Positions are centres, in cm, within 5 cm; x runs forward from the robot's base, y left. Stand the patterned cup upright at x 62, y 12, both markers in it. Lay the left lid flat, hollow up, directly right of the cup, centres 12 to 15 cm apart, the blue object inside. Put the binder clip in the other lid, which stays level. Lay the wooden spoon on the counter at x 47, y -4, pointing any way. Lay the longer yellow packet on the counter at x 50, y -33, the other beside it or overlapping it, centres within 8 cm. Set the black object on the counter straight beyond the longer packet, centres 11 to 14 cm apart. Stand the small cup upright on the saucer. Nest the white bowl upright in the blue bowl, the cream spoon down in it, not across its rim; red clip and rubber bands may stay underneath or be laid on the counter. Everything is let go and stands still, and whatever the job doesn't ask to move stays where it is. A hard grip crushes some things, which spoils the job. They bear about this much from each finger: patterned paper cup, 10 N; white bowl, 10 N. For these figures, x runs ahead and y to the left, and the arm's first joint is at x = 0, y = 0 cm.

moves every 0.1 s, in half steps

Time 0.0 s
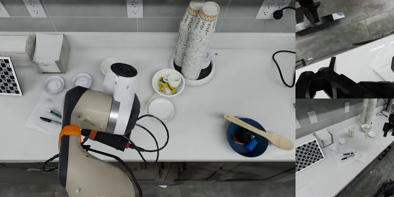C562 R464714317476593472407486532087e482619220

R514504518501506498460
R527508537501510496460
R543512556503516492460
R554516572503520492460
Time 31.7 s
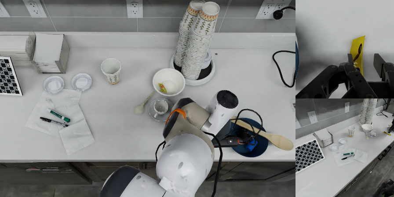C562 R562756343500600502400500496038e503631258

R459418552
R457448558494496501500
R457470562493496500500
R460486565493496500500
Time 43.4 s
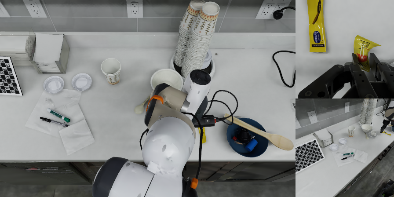C562 R543759357499600498400499491024e500634265

R542496449507506498490
R536492464507506498490
R528496478507504498490
R522500491505502496490
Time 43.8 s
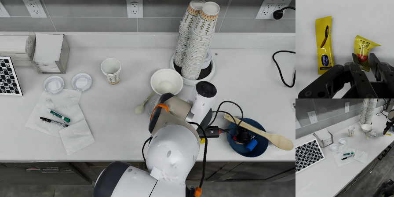C562 R547763349499600498400499494024e501633262

R520502500505500496490
R518500506
R519498511
R520498517
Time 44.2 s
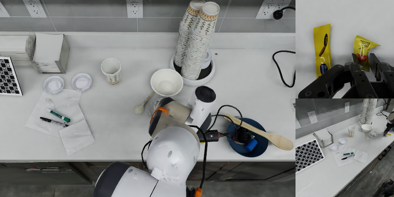C562 R547765347500600498400499494024e501633262

R520498520
R521498523
R521500523
R521500525
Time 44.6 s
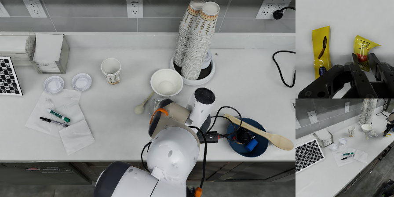C562 R547767346500600498400500493024e501633262

R521502525
R523498527
R523494527
R521494525
R521494525
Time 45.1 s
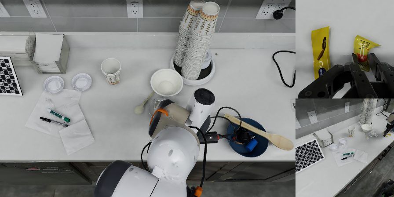C562 R547767346500600499400500494024e501633263

R521494525504502498514
R519494524503502500508
R517494520503500500508
R511496515
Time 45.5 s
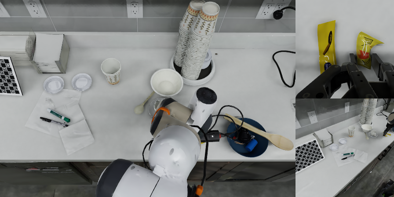C562 R549767349500600501400501494031e502634264

R504498508
hold
R497498498
R495498496
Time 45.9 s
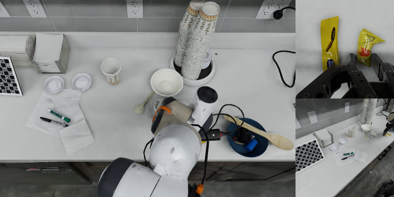C562 R550767350501600501400501494031e502634264

R496498495
R496498495
R496498495
R496498495
R496498495
R496498495
R496498495
R496498495
R497498498
R497496498
R497496498
R497496498
R498496499
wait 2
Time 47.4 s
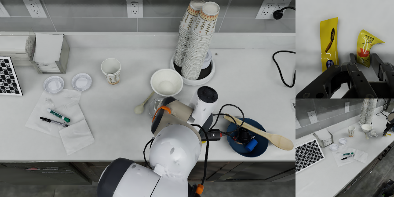C562 R550767349500600501400500494031e502634264

hold
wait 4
R499474502
R499446502
R487418511498508499492
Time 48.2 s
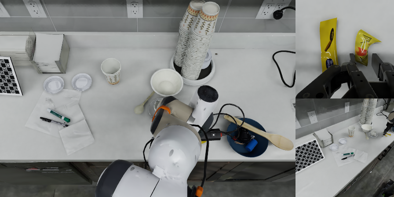C562 R549764349500600501400500494030e501633262

R475398521500516497492
R460408535498522496494
R451426543499524494500
R447454548496528492500
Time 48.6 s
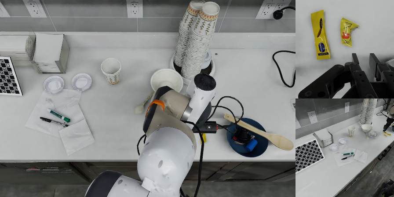C562 R542750354499600502400499502023e497629257

R448476551496530492500
R448490554494532491500
R449496557494534491500
R449502559494534491500
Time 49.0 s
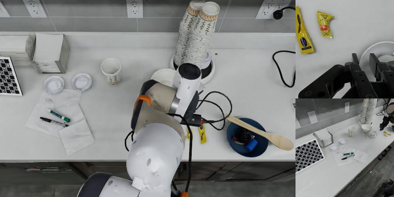C562 R531746360501600501401500517023e494629258

R451506563494532491500
R452510566494532491500
R453512567494530491500
R452514569494530491500
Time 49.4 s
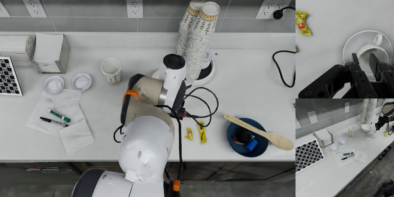C562 R521746367502600499405502531023e491631262

R452514569494530491500
R452512569495530489500
R451512571495530489500
R452512569495530489500
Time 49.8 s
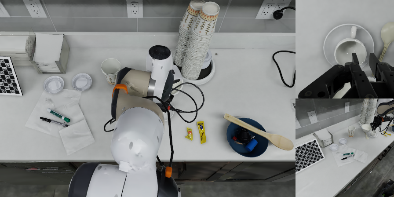C562 R511746374503600498410503543023e489633267

R457514565495528489500
R470514555497524490500
R479514549497520490500
R485514544496518492500
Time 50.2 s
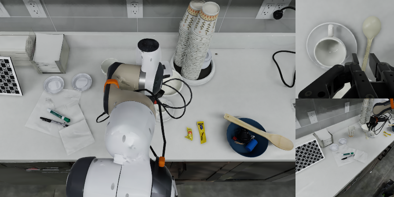C562 R503746380503600497415504552023e487636271

R490512540496516492500
R492512538497514490500
R492514534497512490500
R495514531497512490500
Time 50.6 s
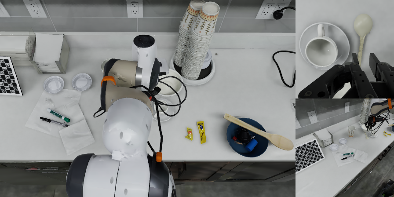C562 R500746383503600496417505556023e486638274

R496514529497512490500
R497514528497510490500
R500514527497510490500
R505514524497508490500
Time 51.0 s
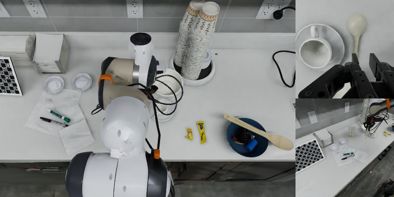C562 R498746385503600495419505559023e485639275

R509514519499506492500
R513512517499504492500
R514512515499504492500
R509512514498504493500
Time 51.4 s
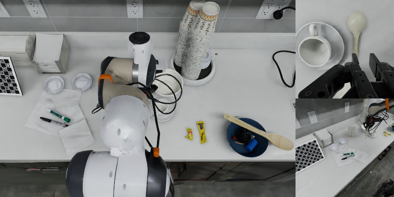C562 R499746386505600495420507560023e485640276

R507510510
R502506507
hold
hold
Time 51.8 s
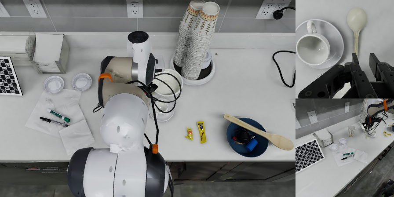C562 R499748388507600494421509561023e485642278

R500494497
R501496496
R501498496
R499498494
R499498494
R498498496
R498498496
R498498496
R498498496
R498498496
R498498496
R498498496
R498500496
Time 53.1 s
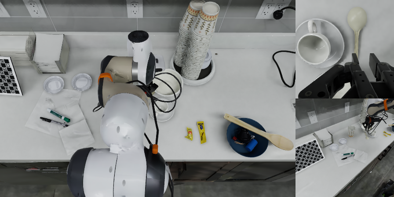C562 R499747388507600494421509561023e485642278

R498500496
hold
hold
hold
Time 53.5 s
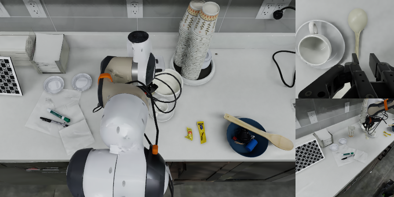C562 R499747387507600494421509561023e485642278

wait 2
R500522500
R501544498500498500500
R501566498500498497500
R502576504
R503566510
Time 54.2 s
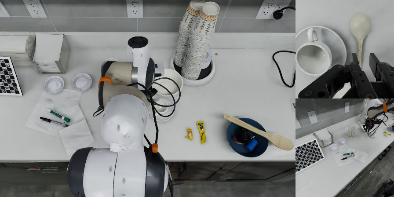C562 R499754384507599492421510560023e485642279

R506560512
R508552516
R510544517
R510540517
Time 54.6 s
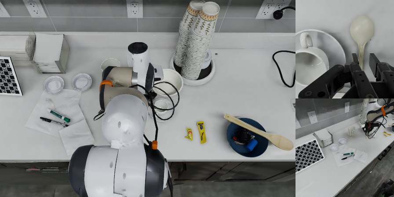C562 R498760384507599492421511560023e485644281

R511536515
R513532517
R513530517
R513530517
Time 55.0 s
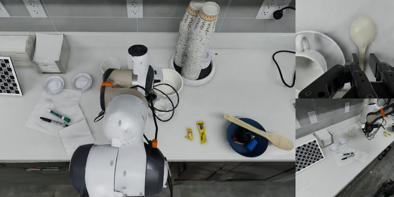C562 R498763384507599492420511560023e485645282

R513530517
R513528517
R513524517
R513518517
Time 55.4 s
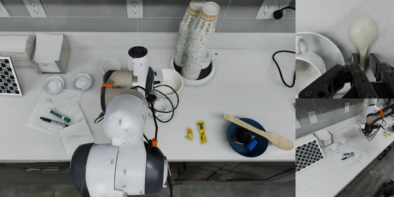C562 R498765383507599492420511560023e485646282

R513516517
R513514517
R512512514
R507510510
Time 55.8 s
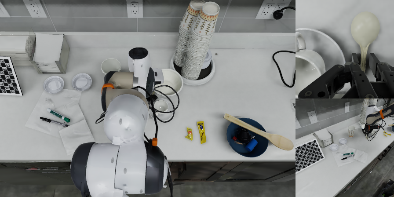C562 R500767385508599493420510560023e485647283

R504504508
R502502507
R501502506
R501502506
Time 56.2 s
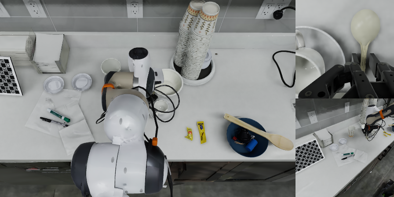C562 R500767385508599494420510560023e485647283

hold
hold
hold
hold
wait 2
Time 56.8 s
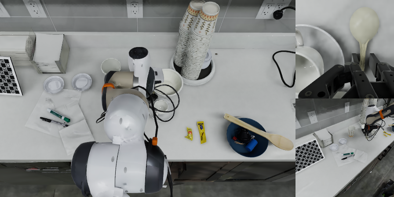C562 R500767386508599494421510560023e485647284

R500502497497498500476
R500502497497498500476
R500502497497498500478
R499502494497498500485
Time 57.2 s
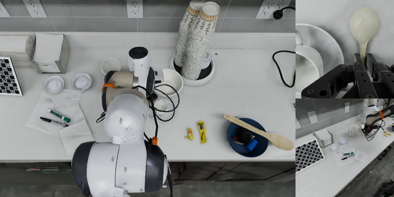C562 R500767386508599494421510560015e485647284

R499502494497498500485
R499502494497498500485
R499502494
R499502494
R499502494
R499502494
R499502494
R499502494
R499502494
R499502494
R499502494
R499502494
R499502494
R499502494
R483478490
R466454482
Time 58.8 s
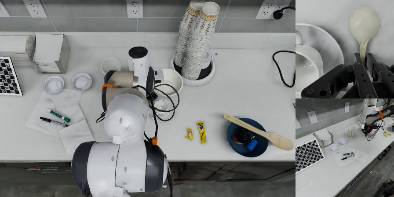C562 R500767386509599493420511559015e485647283

R457418484
R453384483503498500490
R479380502506492499490
R504390515511488498490
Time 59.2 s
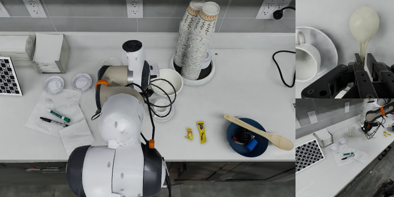C562 R495756387509599494419511557015e484644280

R526418529514476498490
R534444538520466497490
R542458548522458497490
R545464558527452497490
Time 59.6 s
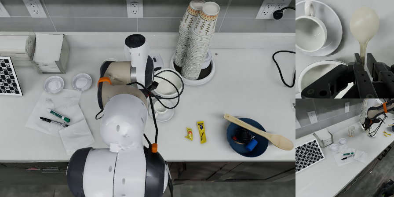C562 R501749393511599503411509545015e485642279

R548464563528450496490
R552466565530450497490
R552468565530450497490
R550472564530450497490
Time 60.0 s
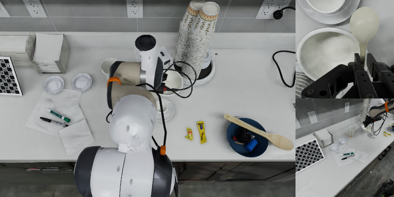C562 R510746401511598517403507523015e489643279

R541474560530448497490
R533474556531448498490
R536480556528454498490
R544486555524462501490
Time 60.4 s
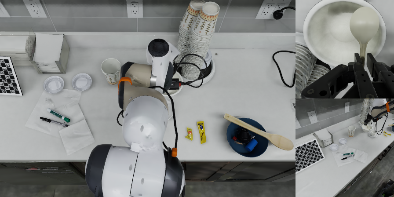C562 R517745409508595531400508499015e495644279

R541504545524466501490
R534520542523468502490
R518516533519478501490
R506520522514486501490
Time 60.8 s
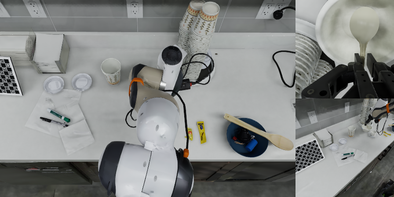C562 R524751412503593537401509486015e500648281

R497514515512494501490
R492510511510496503490
R492504507510498503490
R496502505509498502490
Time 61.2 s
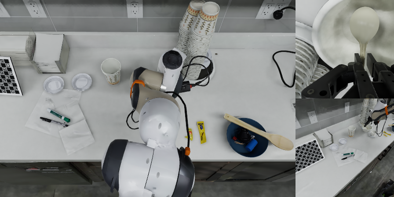C562 R524755413502592538402509484015e501650283

R498500503509498502490
R497498500509498502490
R497496500509500502490
R496494499509500502490
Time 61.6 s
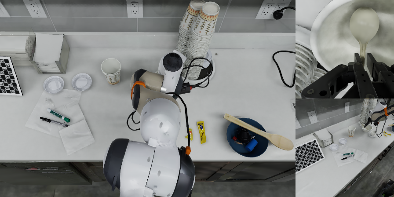C562 R524758413502592539402509484015e502651284

R496492499509500502490
R495496496507500500490
R495496496506500502490
R494496495506500502490
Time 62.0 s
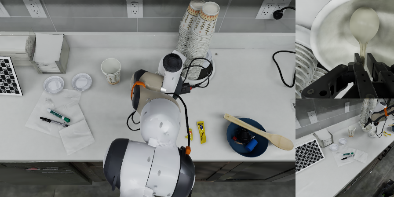C562 R524758413503592539402510484015e502651284

R494496495506500502490
R494496495506500502490
R495496494506500502514
R495496494506500502509
R495496494504500501509
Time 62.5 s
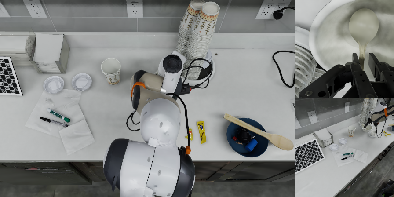C562 R524759413502592540402509484022e502651284

R496492495
R498486499
R498482499
R498484499
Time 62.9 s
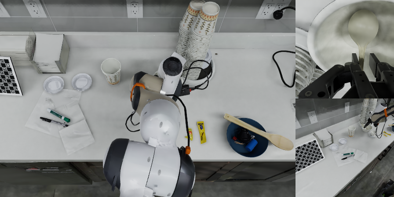C562 R524759413502591542402509485023e502651283

R498486496
R498492496
R498498496
hold
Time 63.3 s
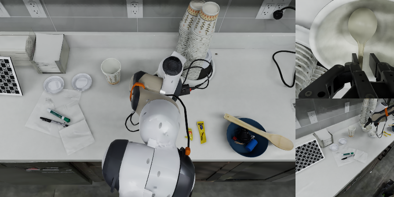C562 R524757412502591542402510485023e501650283

hold
hold
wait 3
R500474497
R499446492
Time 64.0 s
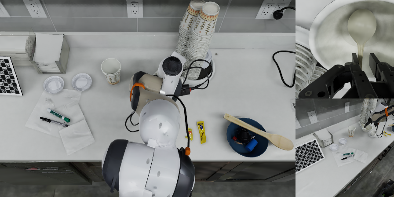C562 R524756412502591542402510485023e501649282

R488422489496492495500
R477406481491486488500
R464412478484476478540
R457422478480470470540
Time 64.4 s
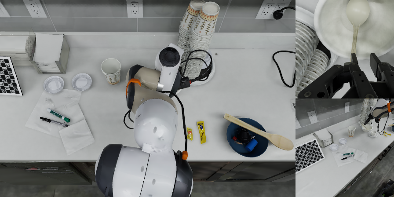C562 R520744412504591540404514477030e498644278

R451438479477466463540
R450448483478466462540
R451460489478466462540
R452468492478468462532
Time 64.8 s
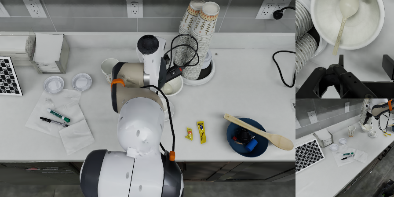C562 R509736409512594533413526458069e492640276

R458478494480468460523
R461482496480466460514
R461486499480466460500
R458488499481466459500
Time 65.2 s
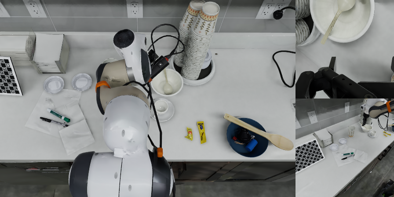C562 R499734408523593527428535440087e486640276

R454488501481466459500
R450492503481466459500
R446492505481466459500
R447494508482466457500
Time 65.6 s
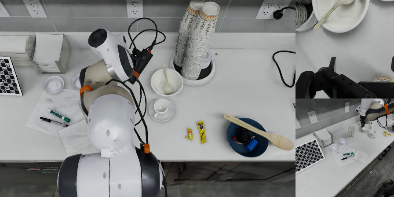C562 R489733405534591524447540425087e481640276

R446496513482466457500
R447498515482466457500
R445498517482466457500
R445498517482466457500
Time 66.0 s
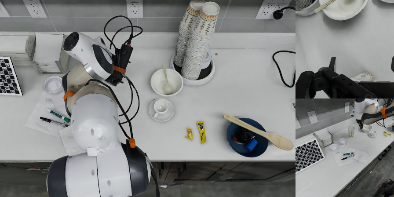C562 R477733404546586523470539413087e474641278

R444496519484466458500
R444496519484466458500
R446496520485466457500
R445496521485466457500
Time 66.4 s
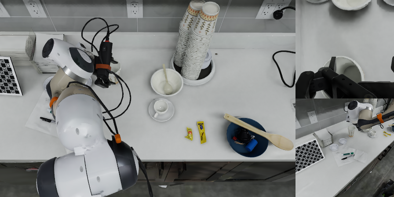C562 R467734403556579525495534406087e468644279

R445498521486466458500
R445500521486466458500
R445502521486466458500
R442504522485468459500
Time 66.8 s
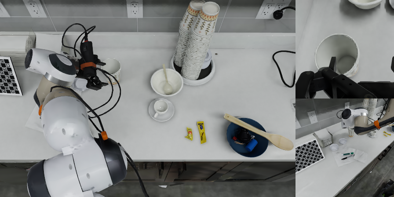C562 R456735402564571530518524405087e462647280

R440508521487468461500
R442508522488470462500
R455506521494476468500
R463506523494480471500
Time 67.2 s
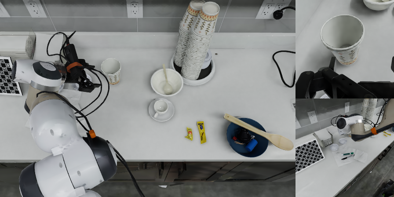C562 R447737402569563535536512408087e456651281

R473504523496484475500
R479502525497486478500
R482502524500488480500
R485500524501490481500
